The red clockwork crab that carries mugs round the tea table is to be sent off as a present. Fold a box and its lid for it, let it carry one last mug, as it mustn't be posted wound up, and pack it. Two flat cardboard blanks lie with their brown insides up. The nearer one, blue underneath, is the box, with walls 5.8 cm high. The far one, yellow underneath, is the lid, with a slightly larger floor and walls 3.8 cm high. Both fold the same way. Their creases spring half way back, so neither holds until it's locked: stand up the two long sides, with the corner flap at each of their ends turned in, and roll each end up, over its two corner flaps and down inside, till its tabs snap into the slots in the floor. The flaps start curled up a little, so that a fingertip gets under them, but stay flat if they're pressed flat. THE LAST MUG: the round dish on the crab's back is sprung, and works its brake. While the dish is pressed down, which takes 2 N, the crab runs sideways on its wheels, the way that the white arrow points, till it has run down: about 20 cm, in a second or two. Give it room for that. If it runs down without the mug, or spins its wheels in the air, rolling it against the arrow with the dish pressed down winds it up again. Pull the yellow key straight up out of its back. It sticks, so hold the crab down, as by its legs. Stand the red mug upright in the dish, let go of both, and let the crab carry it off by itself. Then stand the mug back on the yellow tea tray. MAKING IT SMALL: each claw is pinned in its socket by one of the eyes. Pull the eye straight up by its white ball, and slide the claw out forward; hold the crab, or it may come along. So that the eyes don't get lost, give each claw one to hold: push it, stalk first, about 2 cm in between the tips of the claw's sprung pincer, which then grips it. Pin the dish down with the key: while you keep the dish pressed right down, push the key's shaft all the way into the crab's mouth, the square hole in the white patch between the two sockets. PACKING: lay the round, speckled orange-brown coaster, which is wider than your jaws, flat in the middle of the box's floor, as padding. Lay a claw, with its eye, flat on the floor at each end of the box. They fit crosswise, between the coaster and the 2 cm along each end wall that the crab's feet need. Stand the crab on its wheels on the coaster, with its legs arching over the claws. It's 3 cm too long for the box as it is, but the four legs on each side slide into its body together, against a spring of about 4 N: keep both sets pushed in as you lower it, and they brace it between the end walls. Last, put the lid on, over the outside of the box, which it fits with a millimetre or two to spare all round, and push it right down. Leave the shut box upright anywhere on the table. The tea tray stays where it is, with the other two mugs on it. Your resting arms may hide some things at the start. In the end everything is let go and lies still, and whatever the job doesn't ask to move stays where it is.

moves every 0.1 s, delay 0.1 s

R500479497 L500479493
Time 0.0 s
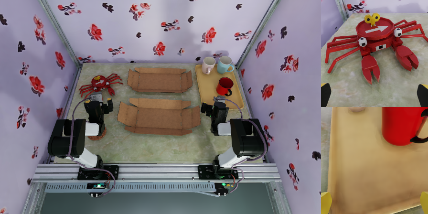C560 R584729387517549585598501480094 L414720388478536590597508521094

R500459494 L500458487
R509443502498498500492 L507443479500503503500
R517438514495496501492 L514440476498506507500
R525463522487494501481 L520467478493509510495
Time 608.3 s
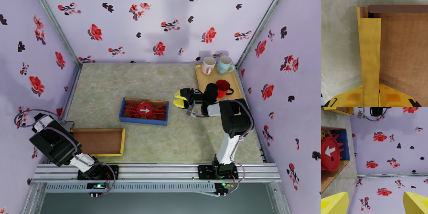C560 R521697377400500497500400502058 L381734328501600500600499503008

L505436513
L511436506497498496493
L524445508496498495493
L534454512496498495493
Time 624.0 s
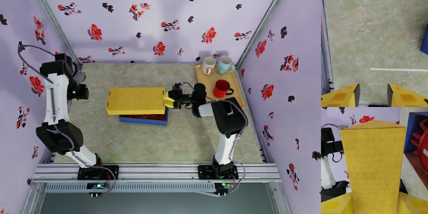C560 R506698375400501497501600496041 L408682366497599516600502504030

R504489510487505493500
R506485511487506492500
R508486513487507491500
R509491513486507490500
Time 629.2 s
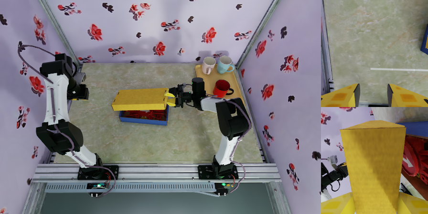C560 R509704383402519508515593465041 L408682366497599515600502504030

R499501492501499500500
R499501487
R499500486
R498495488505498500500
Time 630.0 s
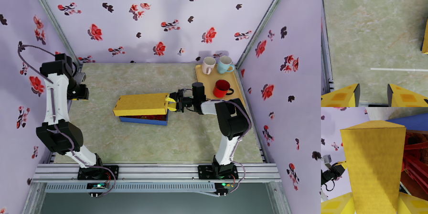C560 R510710378402520507517592465041 L408682366497599515600502504030

R496484493513498501500
R496486492514497500500
R496486492516497500500
R495487492513497500500
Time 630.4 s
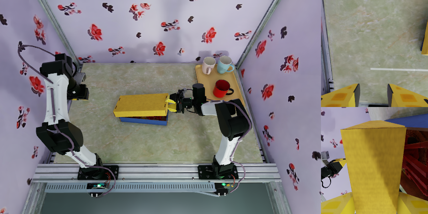C560 R511710377402520507517595472041 L408682366497599515600502504030

R495488493510498500500
R495487495507498500500
R496487496506499501500
R496486496505499501500
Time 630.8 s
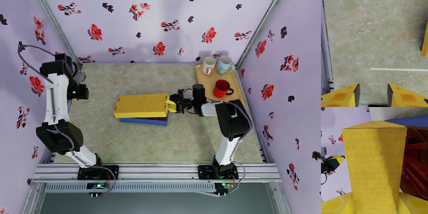C560 R510711376402520507518596476041 L408682366497599515600502504030

R496486496505499501500
R496486497504499501500
R496486497504499501500
R496486496504499501500
R495486496504499501500
R495485496504499501500
R496485497504499501500
R496486497504499501500
R495485497504499501500
R495485497504499501500
R496485497504499501500
R495485497504499501500
R496485497504499501500
R496485497504499501500
R496485497504499501500
R496486497504499501500
R495486497504499501500
R496486497504499501500
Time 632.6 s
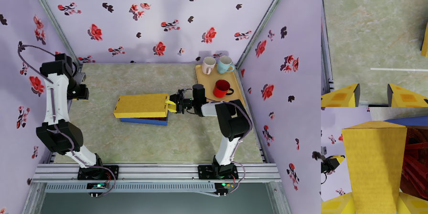C560 R510711376402520507518596477041 L408683366497599515600502504030

R496487497504499501500
R496487497504499501500
R496487497504499501500
R496487497504499501500
R496484497504499501500
R496482497504498501500
R498486497504498501500
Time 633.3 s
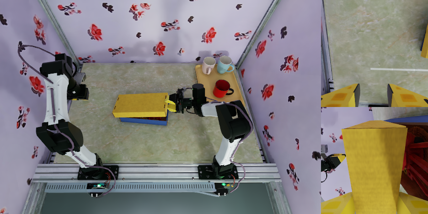C560 R510708376402519507517597480041 L408683366497599515600502504030

R498490497505498500500
R499495497506498499500
R499498496506498499500
R500500497504498499500
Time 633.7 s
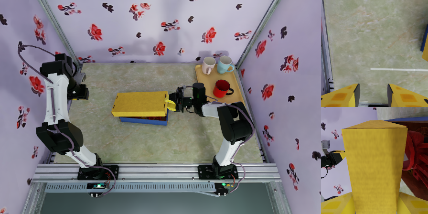C560 R509705375402518507517598487041 L408683366497599515600502504030

R500501497
R500502497
R500502497
R500502497
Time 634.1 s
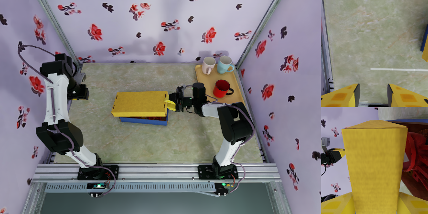C560 R509705375402518507517598491041 L408683366497599515600502504030

R500502497
R500502497
R500501498
R500501498
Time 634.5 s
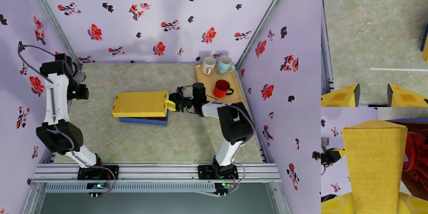C560 R509705375402518507518598490041 L408683366497599515600502504030

hold
hold
hold
R501501498503499500500
R501503497506499500500
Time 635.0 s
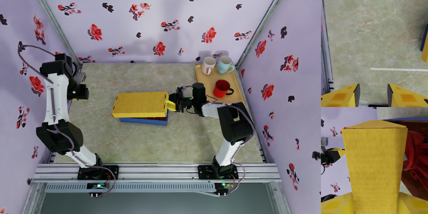C560 R509705375402519506518598490041 L408683366497599515600502504030

R502505496509498499500
R502507495511498499500
R502507496512498499500
R502508496512498499500
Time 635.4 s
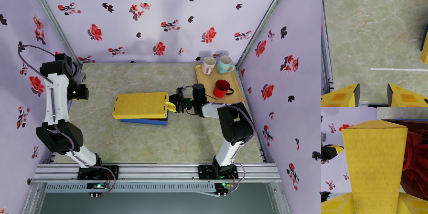C560 R509706373402519506519598498041 L408683366497599515600502504030

R502508499511499499500
R502508501509499499500
R502508505506500500500
R501508508504501500500
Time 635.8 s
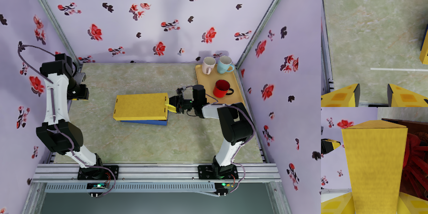C560 R510708372402520506520598508041 L408683366497599515600502504030

R501508508
R501509511500502500500
R501511513498502500500
R501511513498502500500
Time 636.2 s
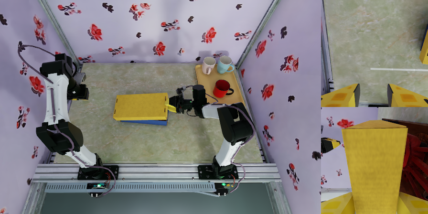C560 R510708373402520506520598509041 L408683366497599515600502504030

R501509513
R501509511
R501508511
R501508511
R501508511
R501508511
R501508510
R500508510
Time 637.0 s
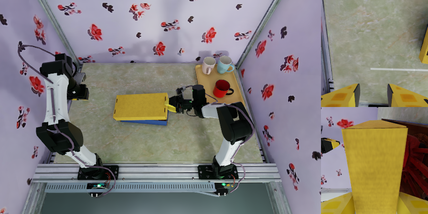C560 R510708373402519506520598509041 L408683366497599515600502504030

R501508508
R501507507
R501507507498502500500
R502507507498502500500
R501507507498502500500
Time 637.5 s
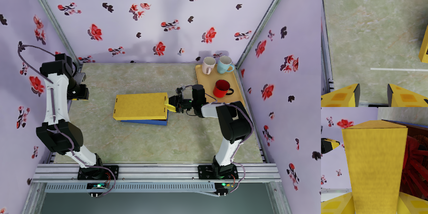C560 R509709374402519505520598509041 L408683366497599515600502504030

R502507507498502500500
R502507507498502500500
R502506507497502500500
R502506507497502500500
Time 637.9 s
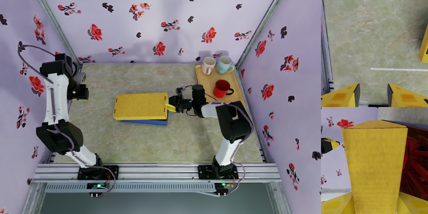C560 R509709374402519505519598510041 L408683366497599515600502504030

R502506507497502500500
R502506507497502500500
R502506507497502500500
R502506508497502500500
R502506509
R503505509
R503504510
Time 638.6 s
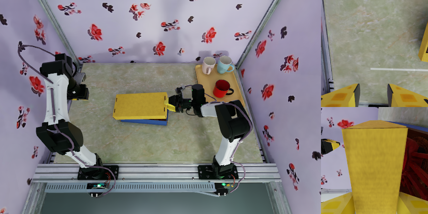C560 R509709375402518505519598509041 L408683366497599515600502504030

R503504508
R502503506
R503501506
R503501506
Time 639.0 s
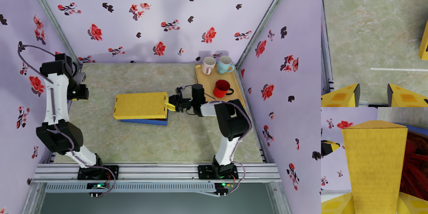C560 R509710376402518505519598507041 L408683366497599515600502504030

R502501506
R502501506
R502501506
R502501506
R503501506
R503501505
R503501505
R503501504
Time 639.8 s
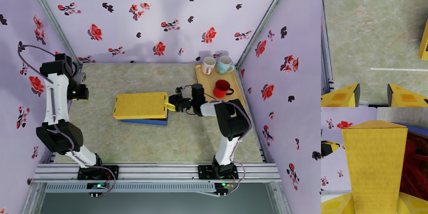C560 R509710376402518505519598506041 L408683366497599515600502504030

R503501504
R503501504
R503501504
R504503504499502500500
R504504503497503500500
R505505501495503500500
R505505499494503501500
R507506498495503501500
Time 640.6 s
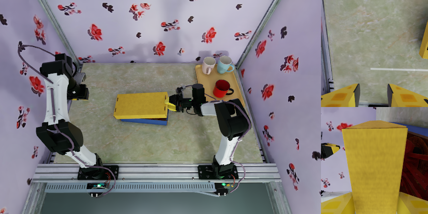C560 R510711377402519505519598502041 L408683366497599515600502504030

R508508496497502502500
R509508495
R509508494
R507506495
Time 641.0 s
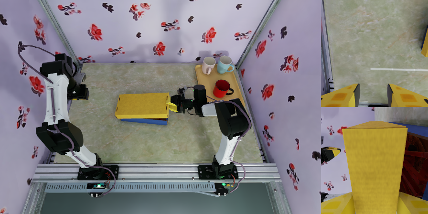C560 R512712377402518507518598497041 L408683366497599515600502504030

R507506494502500502500
R507506494502500502500
R507506493
R505505494
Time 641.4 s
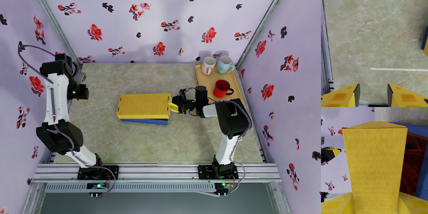C560 R514713377402517508517599497041 L408683366497599515600502504030

R503504494
R502503494
R502503494
R502503494
R502503494
R502503494
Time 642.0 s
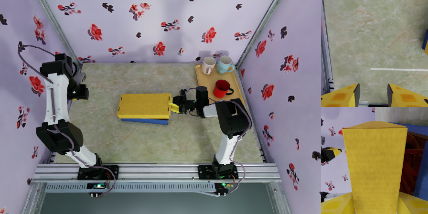C560 R515713377402517508516599497041 L408683366497599515600502504030

R501503494
R500502495
R499502496
R499501496
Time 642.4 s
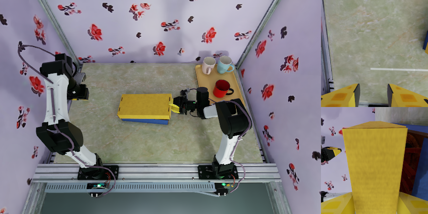C560 R515714376402516509516599498041 L408683366497599515600502504030

R499501496
R499501496
R499501496
R499501496
R499501496
R499501496
R499501497
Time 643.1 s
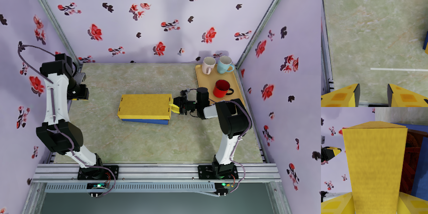C560 R515714376402516509516599498041 L408683366497599515600502504030

R499500498
R499500498
R499500498
R499500498
R499500498
R499500498
R499500498
R499500498
R499500498
R500502498500499502500
R501504498500499503500
R502506498500499504500
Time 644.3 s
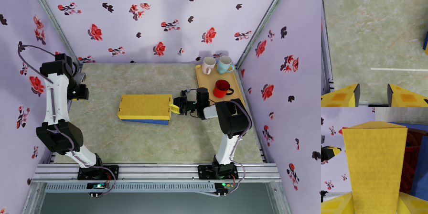C560 R516715375402516508516599499041 L408683366497599515600502504030

R502505499500499504500
R502503500501499505500
R503503500501499505500
R503502499501499505500
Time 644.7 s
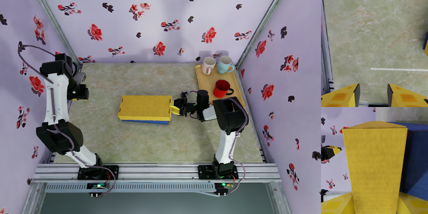C560 R516718375401513508512599498041 L408683366497599515600502504030

R503501499501499505500
R503500500500500504500
R502500500
hold
